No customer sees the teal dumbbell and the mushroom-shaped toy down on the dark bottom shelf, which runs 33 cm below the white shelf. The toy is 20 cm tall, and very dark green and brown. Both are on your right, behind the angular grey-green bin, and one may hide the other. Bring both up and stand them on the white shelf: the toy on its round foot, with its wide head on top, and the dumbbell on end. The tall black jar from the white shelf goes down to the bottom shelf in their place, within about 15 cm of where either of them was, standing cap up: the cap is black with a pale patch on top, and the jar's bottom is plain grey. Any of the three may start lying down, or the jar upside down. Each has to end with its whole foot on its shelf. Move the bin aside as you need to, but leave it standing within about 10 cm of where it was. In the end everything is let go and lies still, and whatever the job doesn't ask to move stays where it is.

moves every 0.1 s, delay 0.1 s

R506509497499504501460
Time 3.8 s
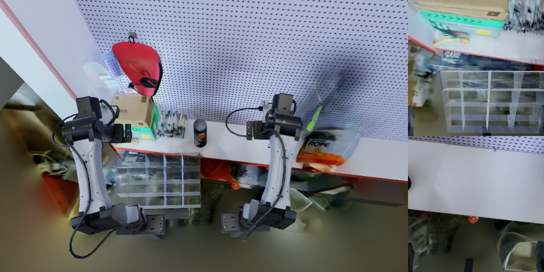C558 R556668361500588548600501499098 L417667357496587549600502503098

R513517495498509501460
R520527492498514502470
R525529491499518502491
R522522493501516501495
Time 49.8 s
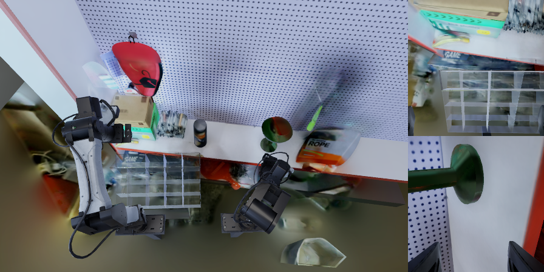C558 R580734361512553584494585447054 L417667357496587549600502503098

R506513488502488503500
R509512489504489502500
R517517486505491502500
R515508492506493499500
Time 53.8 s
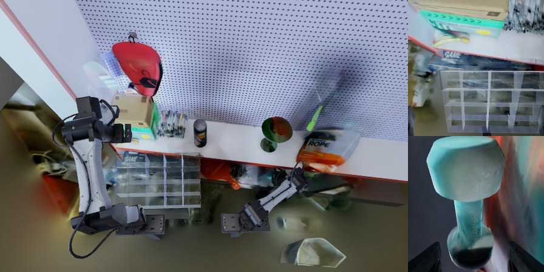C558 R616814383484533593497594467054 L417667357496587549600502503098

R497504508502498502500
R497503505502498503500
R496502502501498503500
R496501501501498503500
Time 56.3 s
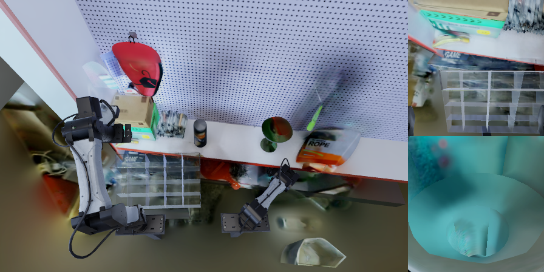C558 R611818401479526594496596473054 L417667357496587549600502503098

R507501501499504499500
R507501501499504499500
R507501501499504498500
R506501500500503498460
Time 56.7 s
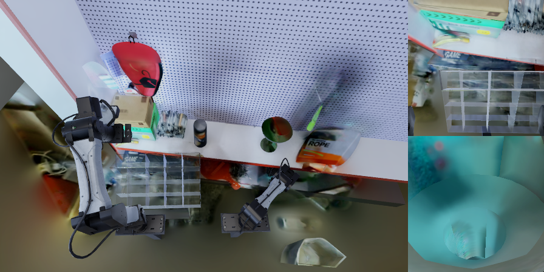C558 R612819401480526594495596472054 L417667357496587549600502503098

R504500500500502499460
R503499500500501499464
R502498501501500499465
R502498500501500499465
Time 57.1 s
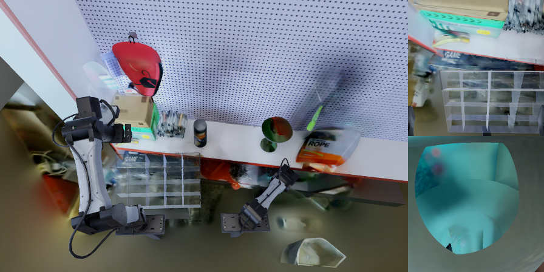C558 R613819401482527595495596471036 L417667357496587549600502503098

R502498501
R502494499
R501489498
R500486491
R499482487
R503482491
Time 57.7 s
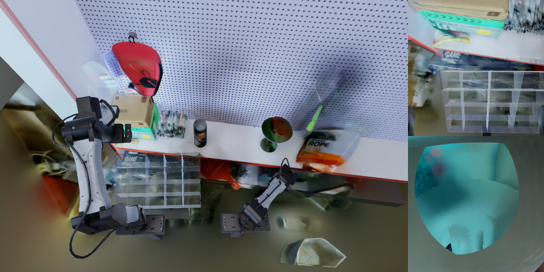C558 R611819399483528594495596471036 L417667357496587549600502503098

R506482498
R507482505503499498490
R507482506503498499490
R507482506503498499490
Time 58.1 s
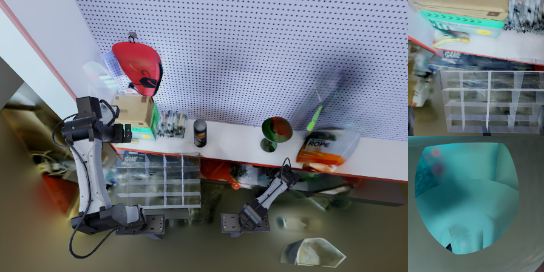C558 R610819396483529594494595470036 L417667357496587549600502503098

R507482507503498499490
R507482507503498499490
R506483507503498498490
R504487506503498498490
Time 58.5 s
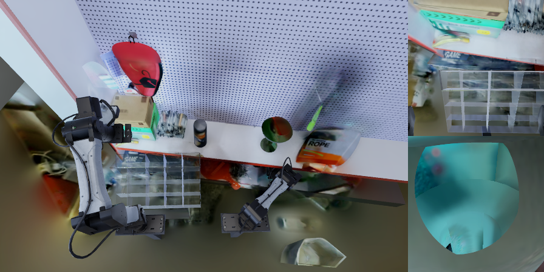C558 R611817396483529594494595470036 L417667357496587549600502503098

R501493503
R498500500
R497502499
R498503499
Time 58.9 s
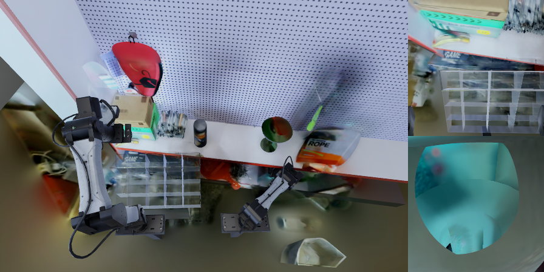C558 R612814398482527595496596472036 L417667357496587549600502503098

R498503499
R499503499
R499502499
R499502499
R499502499
R499502499
R499502499
R502498491500500495490
R505494483500501490490
R509487471500501484490
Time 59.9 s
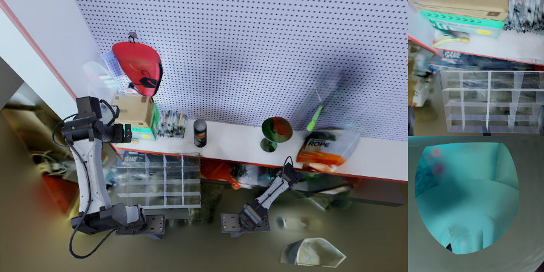C558 R612815396482527595498596472036 L417667357496587549600502503098

R517475468501501478490
R521470483503500479490
R524464486505499475490
R521466482504499473490
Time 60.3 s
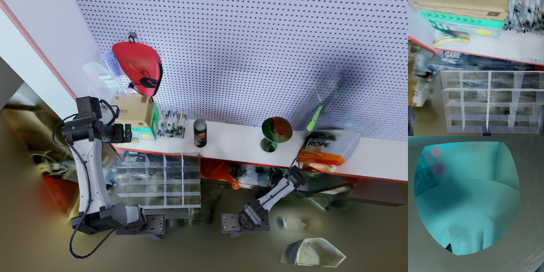C558 R613812385488532594509595469036 L417667357496587549600502503098

R512475482502499479490
R512477477500500478490
R514476473500500476490
R512477478499500480490
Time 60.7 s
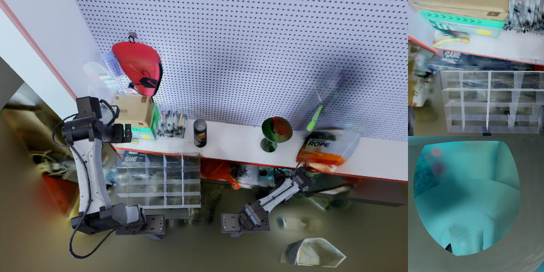C558 R616806377494533594528591470036 L417667357496587549600502503098

R516474476499500477490
R516473474499500475490
R511476476498500479490
R512474470498501477490
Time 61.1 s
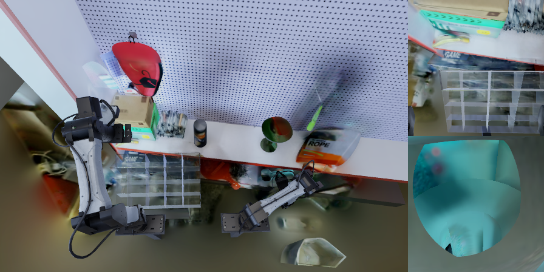C558 R618799368501535594545583468036 L417667357496587549600502503098

R512471465497501475490
R511465456495501472490
R513461452494502470490
R512455451494501469490
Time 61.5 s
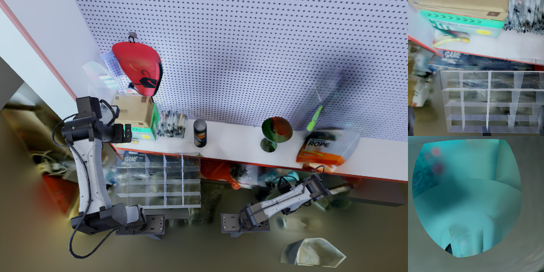C558 R620791355511538592561571464036 L417667357496587549600502503098

R508452450493501469490
R503446454492501472490
R499442459492500474490
R494437471492499478490
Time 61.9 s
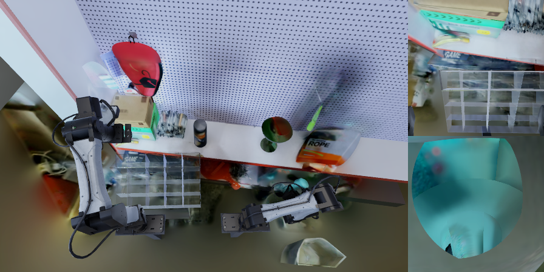C558 R623774339527539588576547455036 L417667357496587549600502503098

R491436479492499481490
R485438492493498486490
R483443499493499490490
R481450507493500495490
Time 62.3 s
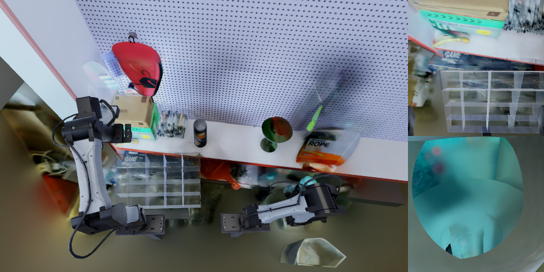C558 R623749332538536585586521453036 L417667357496587549600502503098

R477455513493501498490
R473460518494502501490
R470464518494503504490
R466469520495505506490
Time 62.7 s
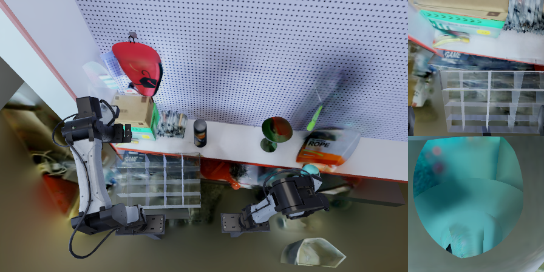C558 R618728339540533585590504456036 L417667357496587549600502503098

R463471521495506507490
R456478523495507508490
R453484523495508509490
R457496517495509510490
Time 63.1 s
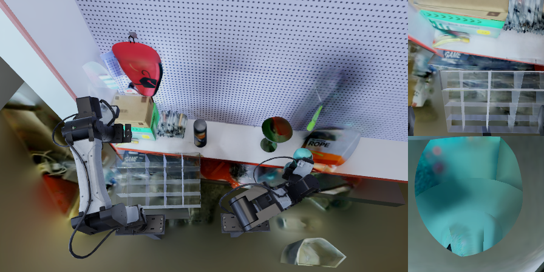C558 R605710350539530587592497460036 L417667357496587549600502503098

R465504510495511510490
R472509505494512509490
R485511499495512508490
R484508500496511506490
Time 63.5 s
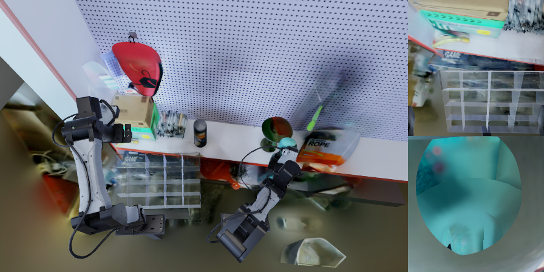C558 R589705359536532588593499462036 L417667357496587549600502503098

R482505502498511504490
R475501506499509503490
R473499508500508502490
R477499509500510501490
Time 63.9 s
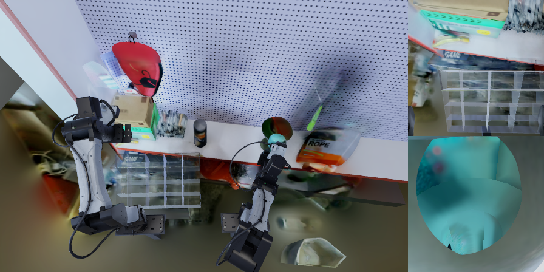C558 R578705363534534588593500463036 L417667357496587549600502503098

R480498510501511501490
R483496515502512501490
R486490521504513500490
R487482527507513499490
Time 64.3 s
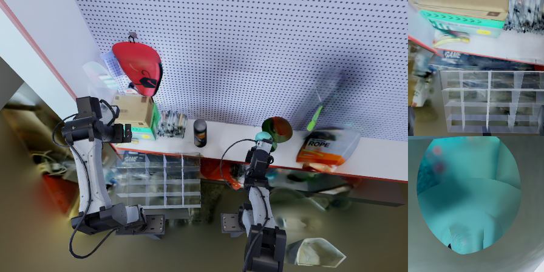C558 R566710368532540586594499466036 L417667357496587549600502503098

R495474523510513499490
R496473527512514499490
R495477530512514499490
R490482537510513499490
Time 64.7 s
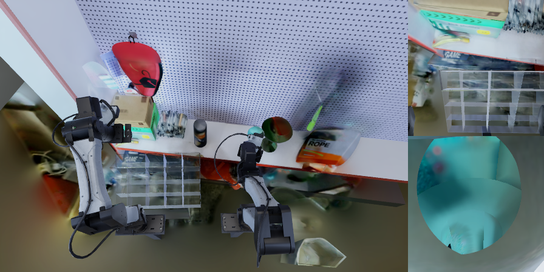C558 R559710376536539585593496463036 L417667357496587549600502503098

R494482528510511500490
R496483529512512500490
R496487531512513500490
R493492532510512500490
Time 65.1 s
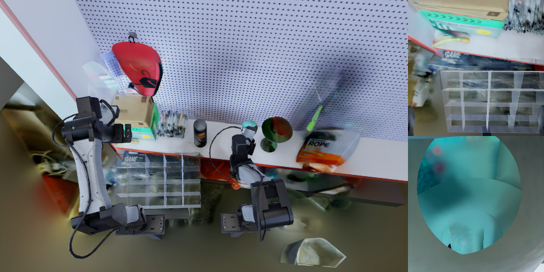C558 R554711386539537584591495460036 L417667357496587549600502503098

R494496527510511500490
R499495521511511501490
R501496517510511501490
R503493511509510501490
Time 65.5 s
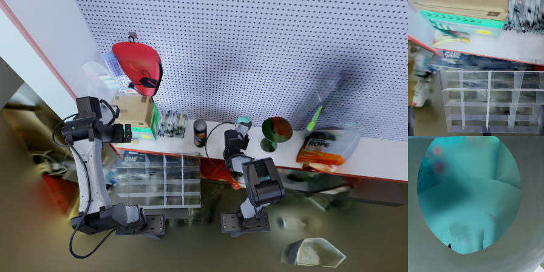C558 R550716394542535584590495457036 L417667357496587549600502503098

R504492507509508501490
R506494504508508501490
R506498503507508501490
R506501501505507501490
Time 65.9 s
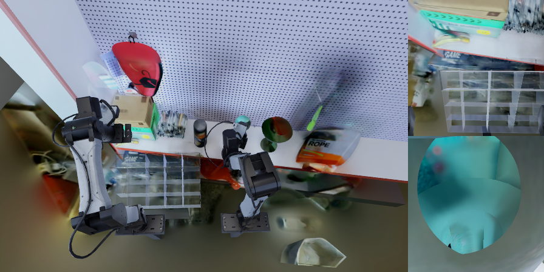C558 R549717396544532584589496455036 L417667357496587549600502503098

R506499500505507501490
R506499499505507501490
R506501499504507500490
R506504498504507500490
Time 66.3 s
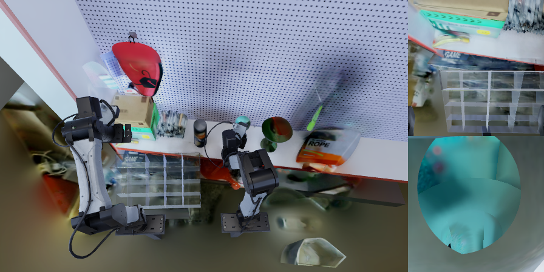C558 R549719397544531584589497455036 L417667357496587549600502503098

R506504497503506500490
R506501496503506500490
R507498495503506500490
R507499495503506500490
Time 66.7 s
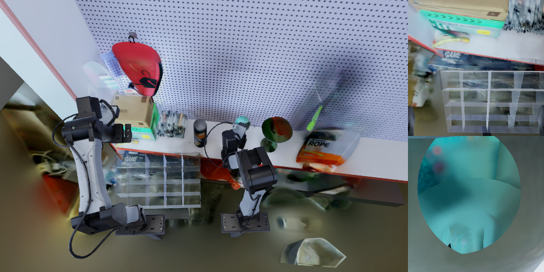C558 R549720398544530584589498454036 L417667357496587549600502503098

R507500495502506500490
R507501494502506500490
R506501495501506500490
R505501496500504500519
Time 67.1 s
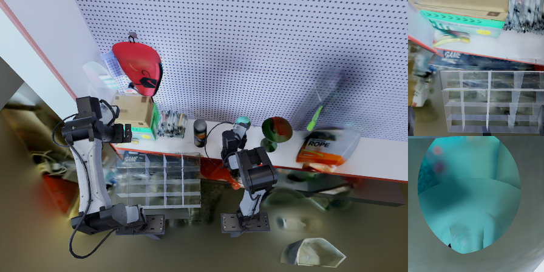C558 R550719397546529584588499452036 L417667357496587549600502503098

R503500498500503500519
R501501499500501500517
R500503499
R498505499497499499500
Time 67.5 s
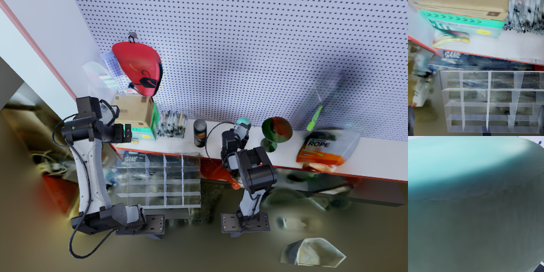C558 R551718397549527583586501449053 L417667357496587549600502503098

R498506499497499499500
R499505499497499499500
R499505499497499499500
R500505499
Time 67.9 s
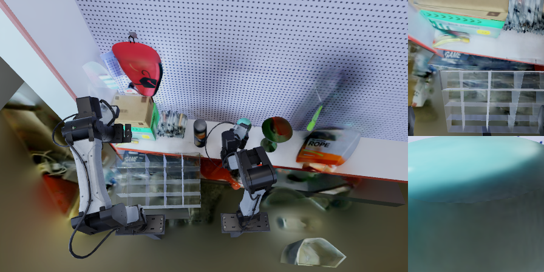C558 R551718397549527583586500449053 L417667357496587549600502503098

R500504499
R500503500
hold
hold
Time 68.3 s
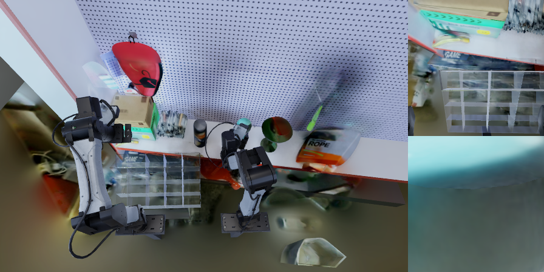C558 R551719396549528582586499449053 L417667357496587549600502503098

hold
R494498490
R489495480
R483492469 L512504507502500500500
R483484465503502500500 L523508514505501501500
R488481466504503502500 L533513519507501501500
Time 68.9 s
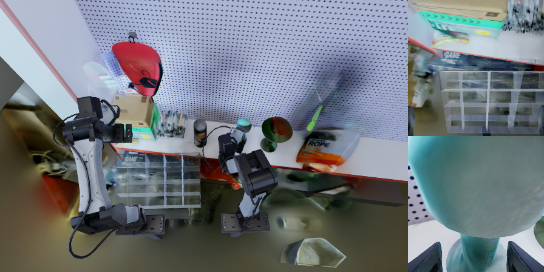C558 R546720391546530584588497453053 L419668358497587549600502502098

R493484466503504504500 L534512521510499501500
R495487466501505506500 L531509524512496502500
R499491475501505504500 L518503520511495501500
R503495482499505507540 L518503521512494501500
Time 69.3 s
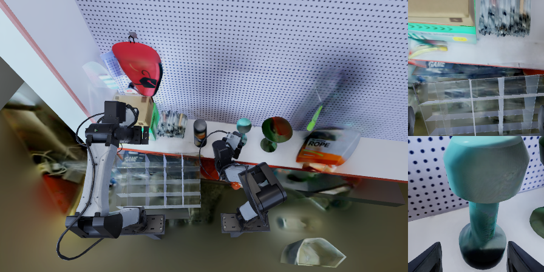C558 R540714382544529585589501454053 L433674362500585553600503495098

R508500486497504510540 L521504521512494501500
R507498486497503514526 L531509522513496501500
R504495491499502513505 L522504519511495501500
R503496495498502514500 L520504519512494500500
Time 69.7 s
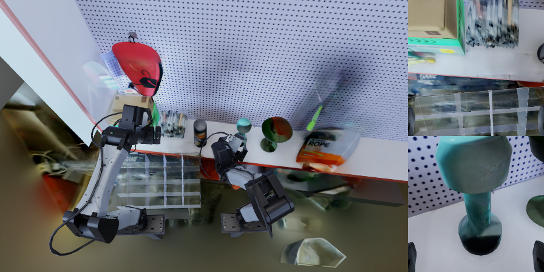C558 R540714378542535584588508452095 L443678366500581559600504495098

R503497498496501516500 L523504519514494500500
R502493500497501518500 L532510520514495500500
R500490501499501515500 L523506516511495500500
R499491501499500516500 L522503518513494500500
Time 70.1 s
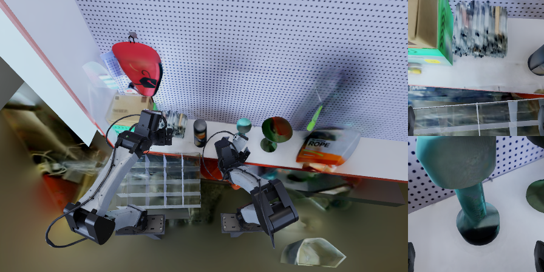C558 R542715376539544581585517450097 L453683369500576565600505495098

R500492500497500516500 L525506519514494500500
R502489501497501519500 L533514518513495500500
R499487502499500515500 L524511515511495500500
R498488501499500516500 L523508516512493499500
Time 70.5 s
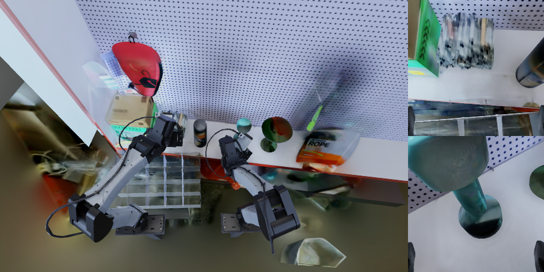C558 R543714376533552579582527449097 L463687371500570571600505495098

R498490499497500516500 L525507515514493499500
R500487500497501518500 L534513515515494499500
R499485501499501515500 L524511512512495500500
R498486499499500515500 L522510513513494499500
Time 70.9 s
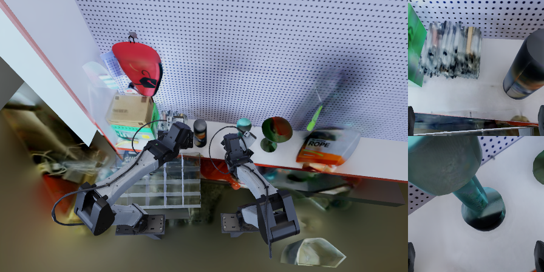C558 R543714376525560576577536447097 L473692373499563577600506496098

R498487498498500516500 L524508513514493498500
R499484499498501518500 L533513512515494498500
R498483500499501515500 L525512509512495499500
R497483499499500515500 L522512510513494498500
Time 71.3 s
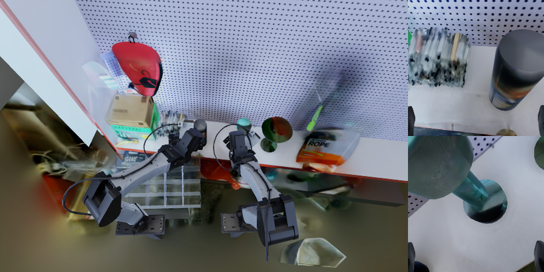C558 R544713375518566573570544444097 L483697375499556583600506498098

R497484497498500516500 L523511512515493498500
R499483497497501518500 L530516513516493498500
R498483499499501514500 L522513509512494499500
R497481497498501517500 L518511509512493498500
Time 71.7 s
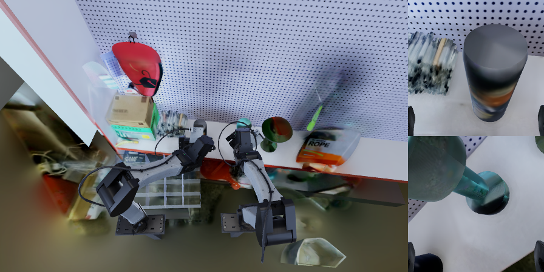C558 R545711375509571570563551441097 L492704377497548588600506500098

R497480495497501521500 L517509510514492496500
R499477494495502525500 L514507508512493497500
R497475493495501527500 L508505504508495498500
R493476491494500528500 L499495503506496498500
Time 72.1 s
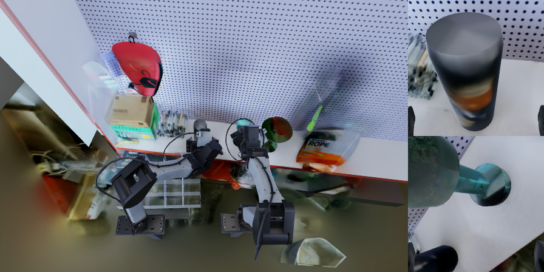C558 R546708374498575567550559436097 L498709379495540591600505503098

R492479489493500529500 L496493502505496498500
R492480488491500529500 L496496501503497499500
R491481488491500530500 L495498500503497500500
R491480487491500530500 L496499499502497500500
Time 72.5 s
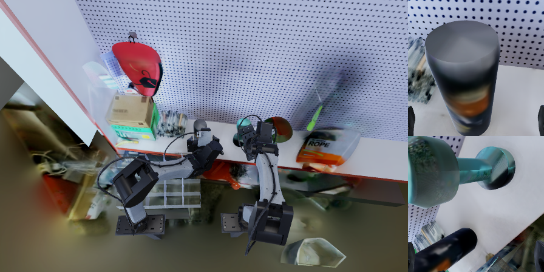C558 R547703372480576562531565431097 L499708380494537593600503505098

R490479487492500530500 L497500499
R490477487492500530500
R489476487492500530500
R490475487493500530500
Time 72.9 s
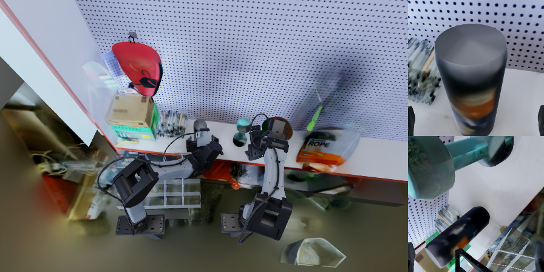C558 R547699369462573557511565425097 L497707380492536593600503508098

R490475487493500530500 L501501499
R490474487493501530500
R490473487493501531500
R490472488493501531500
